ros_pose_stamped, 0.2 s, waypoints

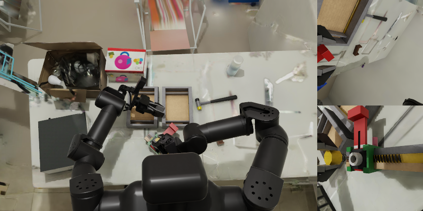R 269 37 158, 37 34 -87, -68 73 0, 26. L 409 15 152, -33 -90 -29, -78 9 62, 40. Camera 36 23 1308, 33 0 -94, -3 -100 -1
right_pose: {position: {x: 0.2687, y: 0.0374, z: 0.1575}, orientation: {x: -0.352, y: 0.899, z: 0.096, w: 0.241}}
right_gripper: {position: 0.0259}
left_pose: {position: {x: 0.4094, y: 0.0153, z: 0.1516}, orientation: {x: 0.658, y: -0.463, z: 0.151, w: 0.575}}
left_gripper: {position: 0.0397}

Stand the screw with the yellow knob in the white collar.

right_pose: {position: {x: 0.2689, y: 0.0398, z: 0.1516}, orientation: {x: -0.351, y: 0.899, z: 0.097, w: 0.241}}
right_gripper: {position: 0.0000}
left_pose: {position: {x: 0.4094, y: 0.0152, z: 0.1514}, orientation: {x: 0.658, y: -0.463, z: 0.151, w: 0.575}}
left_gripper: {position: 0.0402}
